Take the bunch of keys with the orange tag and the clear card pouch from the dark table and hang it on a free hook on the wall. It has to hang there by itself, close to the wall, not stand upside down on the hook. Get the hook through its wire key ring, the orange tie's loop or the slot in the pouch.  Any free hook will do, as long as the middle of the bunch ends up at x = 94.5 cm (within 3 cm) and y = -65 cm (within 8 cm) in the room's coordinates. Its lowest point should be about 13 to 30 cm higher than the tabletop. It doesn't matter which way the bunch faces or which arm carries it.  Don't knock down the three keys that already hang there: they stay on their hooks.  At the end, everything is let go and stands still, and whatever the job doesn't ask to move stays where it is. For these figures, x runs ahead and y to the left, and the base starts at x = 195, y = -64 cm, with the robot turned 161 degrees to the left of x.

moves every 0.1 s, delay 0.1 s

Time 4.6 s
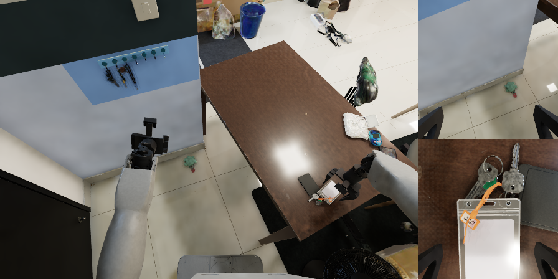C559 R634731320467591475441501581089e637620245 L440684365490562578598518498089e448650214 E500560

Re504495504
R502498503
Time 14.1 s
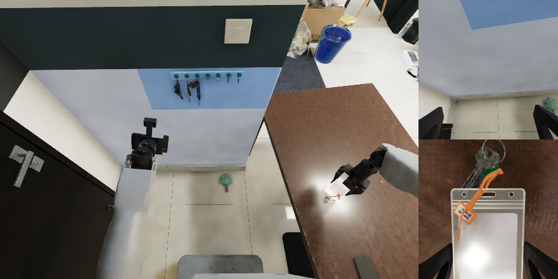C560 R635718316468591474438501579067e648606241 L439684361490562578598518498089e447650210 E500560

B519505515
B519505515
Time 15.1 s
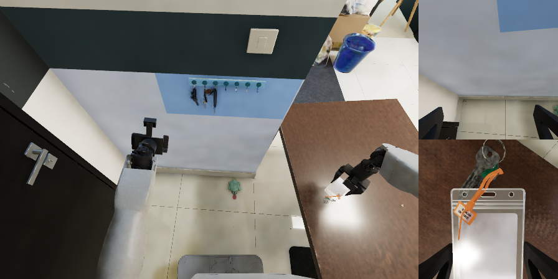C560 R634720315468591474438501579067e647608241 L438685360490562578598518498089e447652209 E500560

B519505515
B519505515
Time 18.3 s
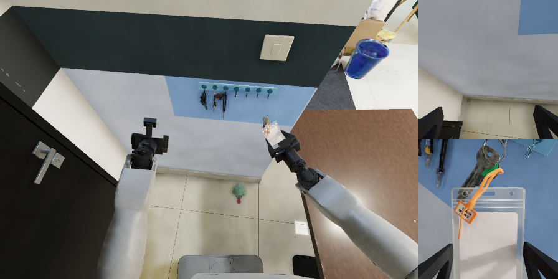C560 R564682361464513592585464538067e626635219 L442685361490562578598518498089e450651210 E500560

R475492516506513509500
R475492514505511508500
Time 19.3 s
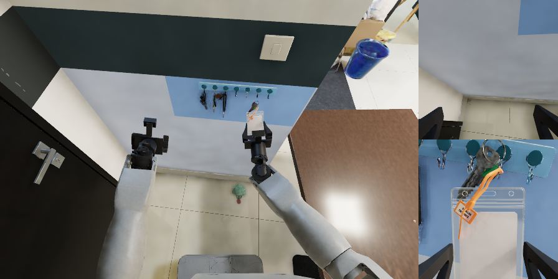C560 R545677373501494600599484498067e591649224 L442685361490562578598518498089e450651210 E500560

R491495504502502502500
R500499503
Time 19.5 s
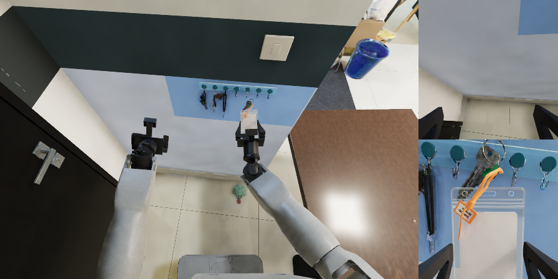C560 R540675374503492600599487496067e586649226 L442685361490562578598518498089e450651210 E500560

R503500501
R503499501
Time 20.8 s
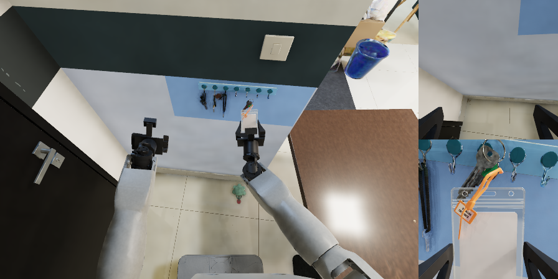C560 R542678375505499600599485494067e585649226 L442685361490562578598518498089e450651210 E500560

R490502502495501503500
R491504503494500502500
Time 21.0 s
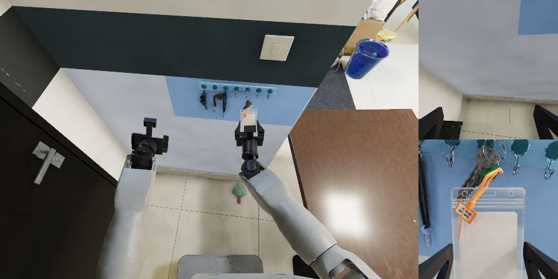C560 R540678375506502600599487494067e583650226 L442685361490562578598518498089e450651210 E500560

R494505504494501501500
R496501506497500501500
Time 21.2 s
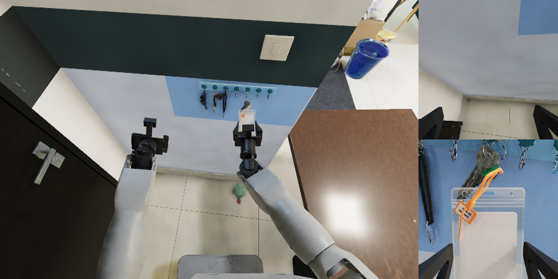C560 R539680375507506600599487494067e583650227 L442685361490562578598518498089e450651210 E500560

R495500507
R497500508499500501500
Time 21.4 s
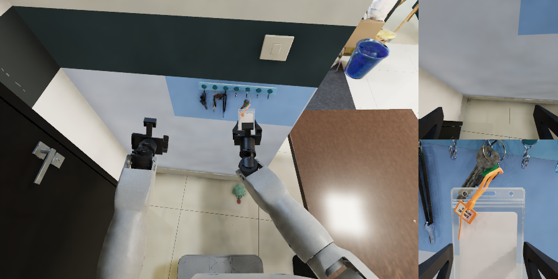C560 R539679377506507600599487495067e582649228 L442685361490562578598518498089e450651210 E500560

R498501505
R497500502
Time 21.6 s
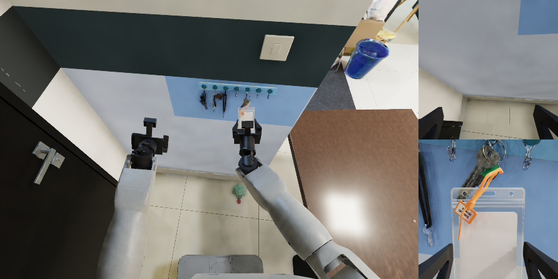C560 R539679378507507599599488494067e581649229 L442685361490562578598518498089e450651210 E500560

R496501500
R497502499
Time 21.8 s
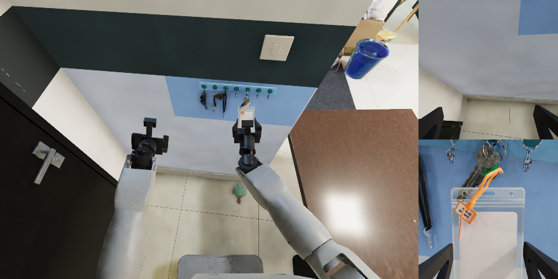C560 R539679378507507599599488494067e581649229 L442685361490562578598518498089e450651210 E500560

R498501499
hold
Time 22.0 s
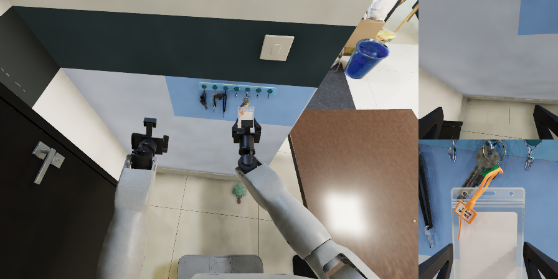C560 R538679378507508599599488494067e581649229 L442685361490562578598518498089e450651210 E500560

hold
R498502502500501499500
R498504504500503498500
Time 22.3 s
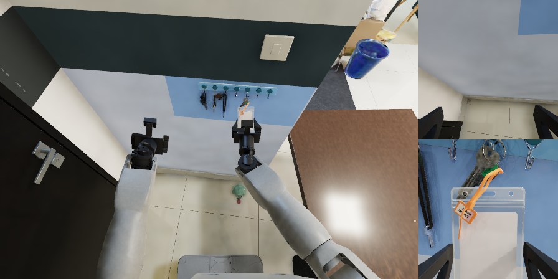C560 R538680378507508599599488494067e580649230 L442685361490562578598518498089e450651210 E500560

R497503505500504498500
R496501506500503498500
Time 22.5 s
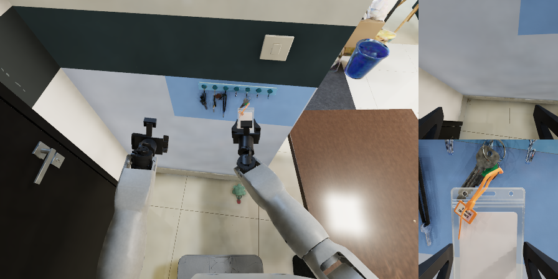C560 R539682379511509599599487491067e579649231 L442685361490562578598518498089e450651210 E500560

R497500507
R499499508
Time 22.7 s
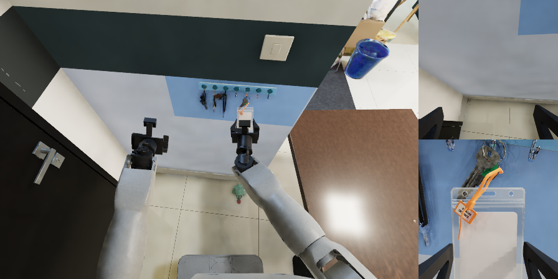C560 R537682380511509599599486490067e577649232 L442685361490562578598518498089e450651210 E500560

R501501507502500499500
R501503506
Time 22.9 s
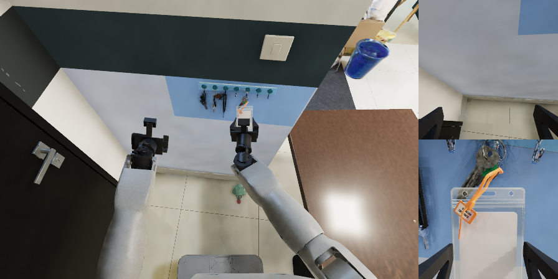C560 R538682382512508599598486489067e577649233 L442685361490562578598518498089e450651210 E500560

R500505505503500499500
R499504505504500500500
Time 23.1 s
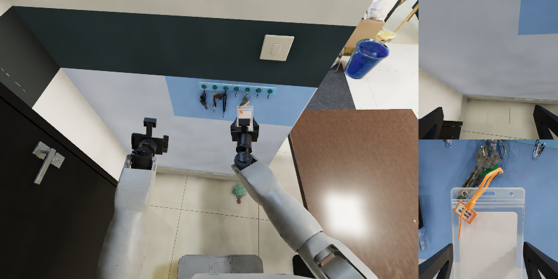C560 R538683383512507599598485489067e576649234 L442685361490562578598518498089e450651210 E500560

R498503504
R499501504504500500500
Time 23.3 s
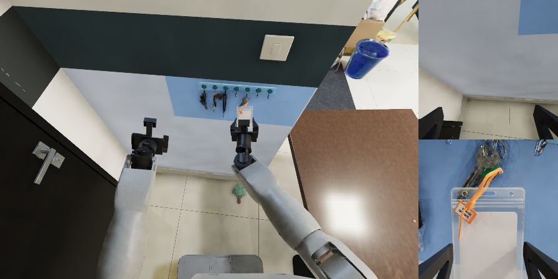C560 R538684383512505599598486489067e575649235 L442685361490562578598518498089e450651210 E500560

R499501505506500500500
R499502505504500499500
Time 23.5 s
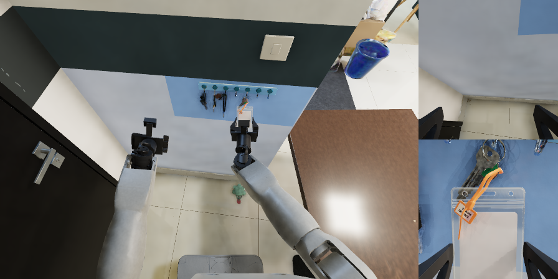C560 R538685384512501599598487488067e574648237 L442685361490562578598518498089e450651210 E500560

R499503505504501499500
R499502506506501500500
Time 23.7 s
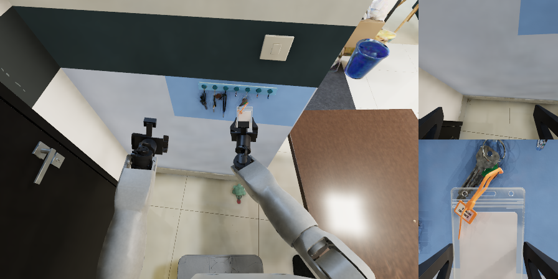C560 R539686385512499599598486488067e574648238 L442685361490562578598518498089e450651210 E500560

R498502506505500500500
R498501506505500500500
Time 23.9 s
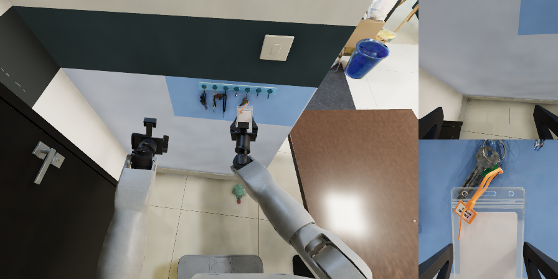C560 R539686386513496599598487487067e572647240 L442685361490562578598518498089e450651210 E500560

R499502506506500500500
R499502505505500500500
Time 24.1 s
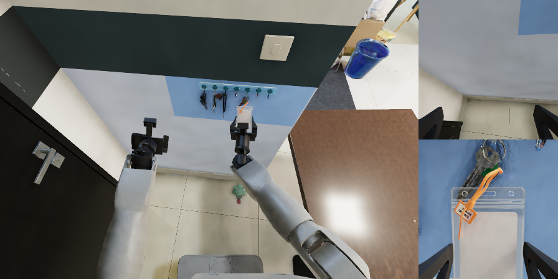C560 R539686387513492599598488486067e571647242 L442685361490562578598518498089e450651210 E500560

R498501506505500500500
R499502506507500500500
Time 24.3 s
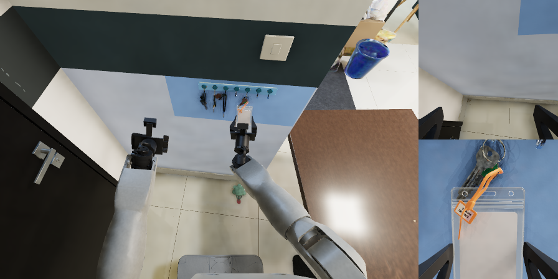C560 R538687388513487598598489486067e569646245 L442685361490562578598518498089e450651210 E500560

R499501506506500500500
R499501506505501500500
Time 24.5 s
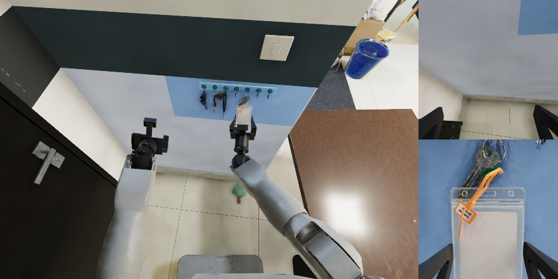C560 R538687389513482598598489485067e567645248 L442685361490562578598518498089e450651210 E500560

R499502507507501501500
R497502506506500501500
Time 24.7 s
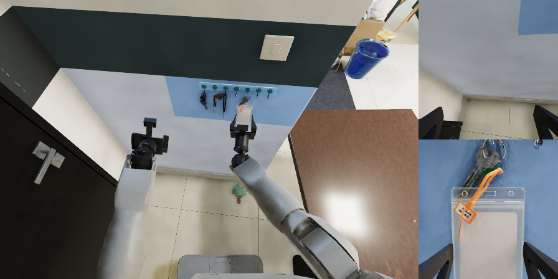C560 R538687390513477596598491485067e565643251 L442685361490562578598518498089e450651210 E500560

R498501504
R499499502
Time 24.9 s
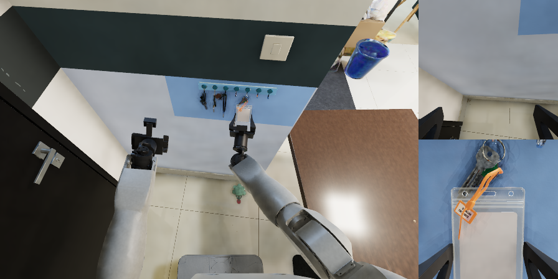C560 R538687392513475596598492484067e563642254 L442685361490562578598518498089e450651210 E500560

hold
hold
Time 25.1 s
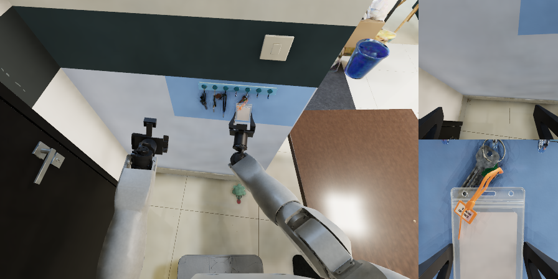C560 R538687392513475596598492484067e563642254 L442685361490562578598518498089e450651210 E500560

hold
hold
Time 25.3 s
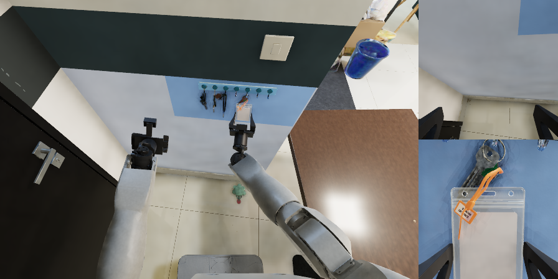C560 R538687392513475596598491484067e562642254 L442685361490562578598518498089e450651210 E500560

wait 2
R500501500
R500502499
R500502500499500499519
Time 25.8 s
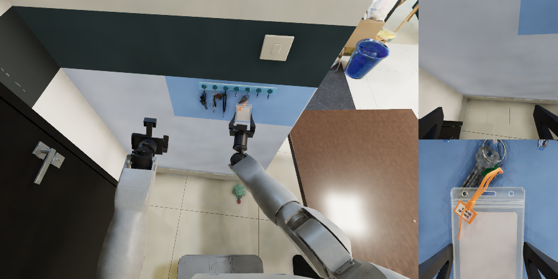C560 R538687392513475596598491484067e562642254 L442685361490562578598518498089e450651210 E500560

R499500500500500500519
R500500500500500500513
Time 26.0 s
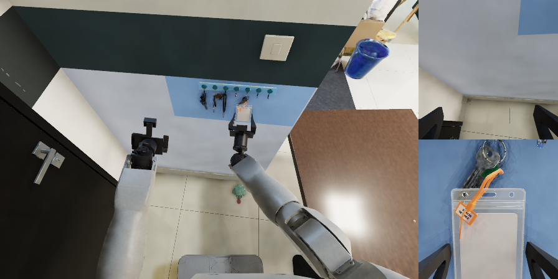C560 R538688392513475596598491484083e562642254 L442685361490562578598518498089e450651210 E500560

hold
hold
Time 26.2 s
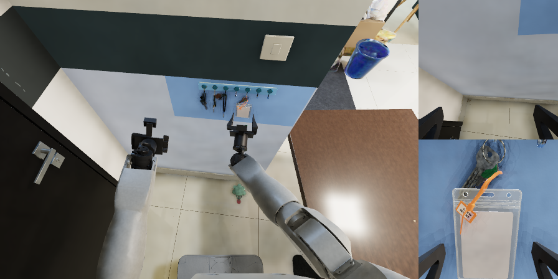C560 R538688392513475596598491484084e562642254 L442685361490562578598518498089e450651210 E500560

hold
hold
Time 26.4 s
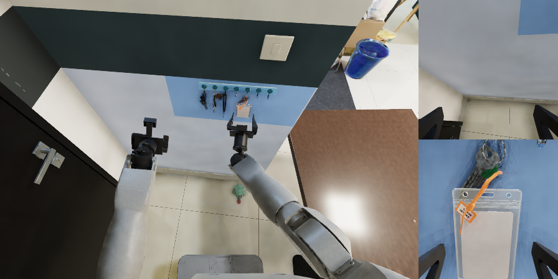C560 R538688392513475596598491484084e563642254 L442685361490562578598518498089e450651210 E500560

R498499487500500500506
R497498474500500500506
R495499463
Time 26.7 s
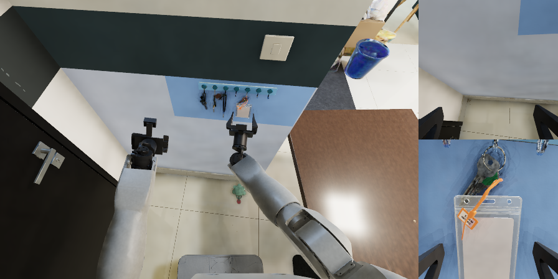C560 R536683389513473595598493484088e564644250 L442685361490562578598518498089e450651210 E500560

R501507460
R504506467e504511463
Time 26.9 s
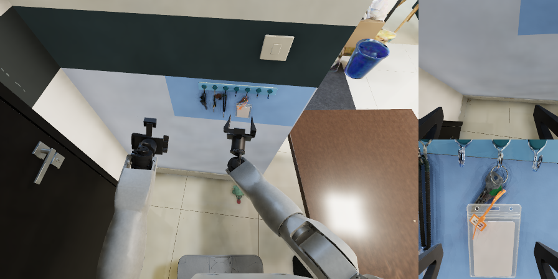C560 R535685381513474596598493484089e567647242 L442685361490562578598518498089e450651210 E500560

R502501476e498508469
R500498481
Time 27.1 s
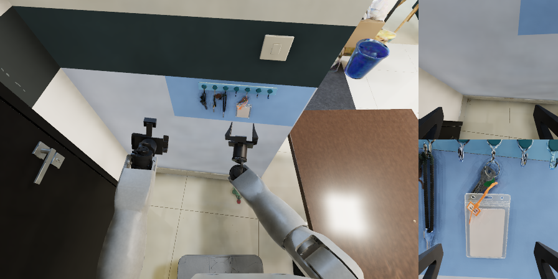C560 R538687375515476596598491483089e568649236 L442685361491562578598518498089e450651210 E500560

R493497484
R497495488
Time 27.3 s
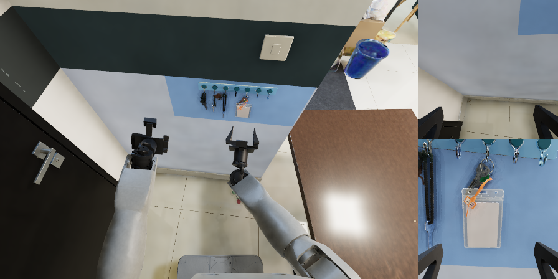C560 R536687372514476596598491484089e568649232 L442685361490562578598518498089e450651210 E500560

R500497490e495503485
R501498491e493502486
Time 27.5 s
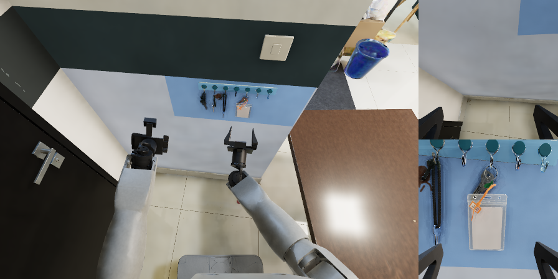C560 R535683371512474596598491485089e567650230 L442685361490562578598518498089e450651210 E500560

R502502491
R495503489
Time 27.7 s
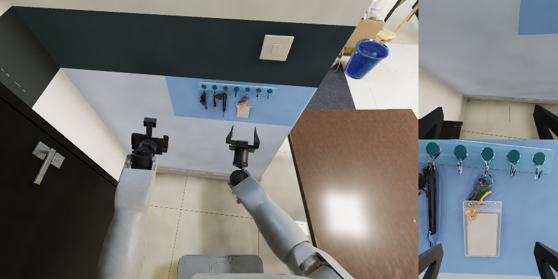C560 R536683370514474596598492484089e567650228 L442685361490562578598518498089e450651210 E500560

R498501491
R499498494
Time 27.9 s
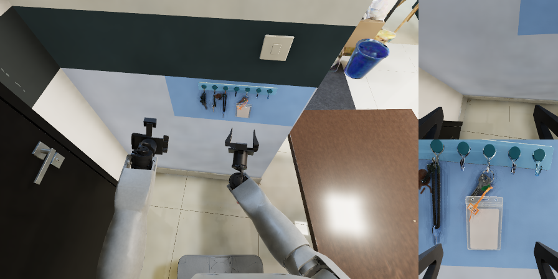C560 R535684368514475596598492484089e567650227 L442685361490562578598518498089e450651210 E500560

R500499497e495501494
Re494500496
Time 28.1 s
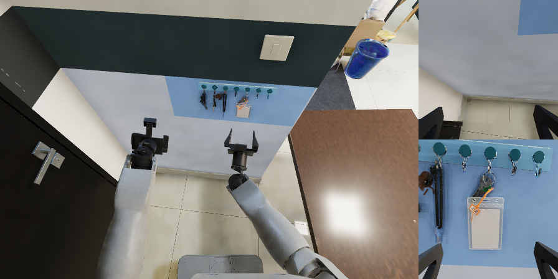C560 R535683367513474596598491484089e566651225 L442685361490562578598518498089e450651210 E500560

R501502499
hold
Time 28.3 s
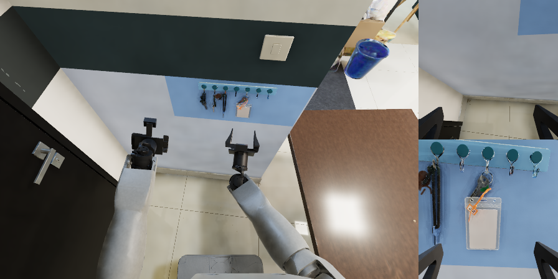C560 R536683367514475596598491484089e566651225 L442685361490562578598518498089e450651210 E500560

hold
hold
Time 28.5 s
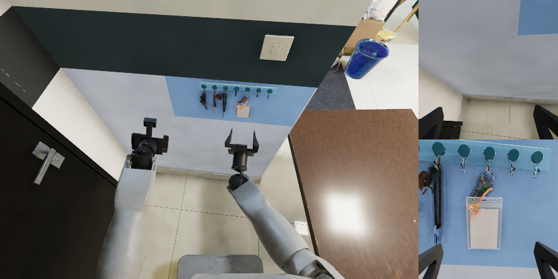C560 R535684367514475596598492484089e566651225 L442685361490562578598518498089e450651210 E500560

hold
hold
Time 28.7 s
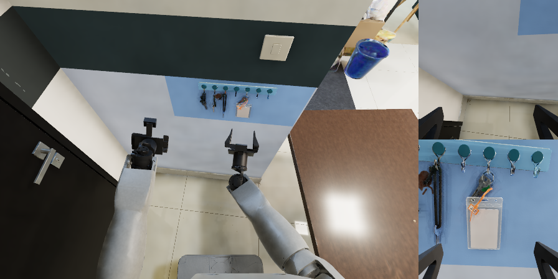C560 R535684367514475596598492484089e566651225 L442685361490562578598518498089e450651210 E500560

hold
hold
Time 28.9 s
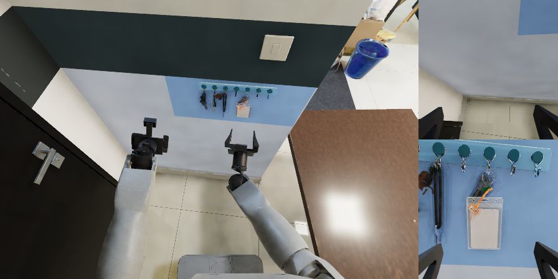C560 R535683367514475596598492484089e565651225 L442685361490562578598518498089e450651210 E500560

hold
hold
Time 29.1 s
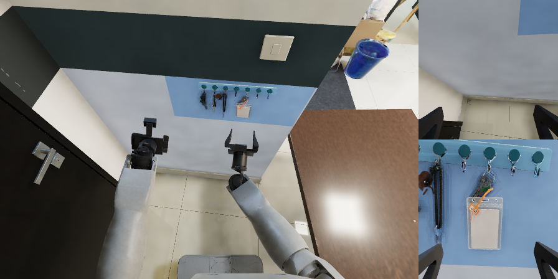C560 R535683367514475596598492484089e565651225 L442685361490562578598518498089e450651210 E500560

hold
hold
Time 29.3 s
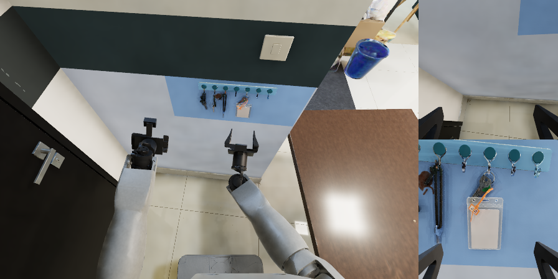C560 R535683367514475596598492484089e565651225 L442685361490562578598518498089e450651210 E500560

hold
hold
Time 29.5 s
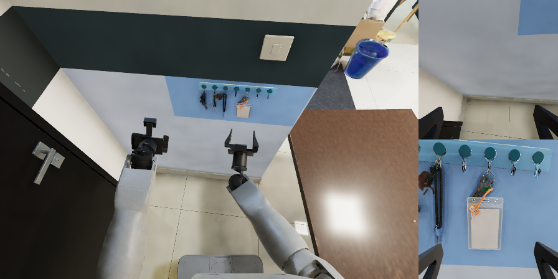C560 R535683367514475596598492484089e565651225 L442685361490562578598518498089e450651210 E500560

hold
hold
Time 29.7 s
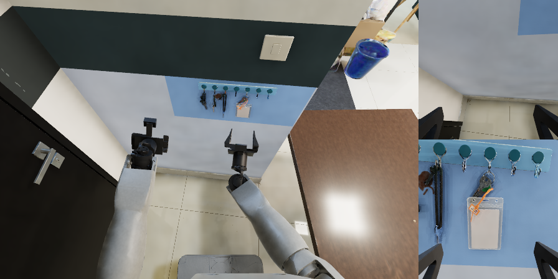C560 R535683367514475596598492484089e565651225 L442685361490562578598518498089e450651210 E500560

done
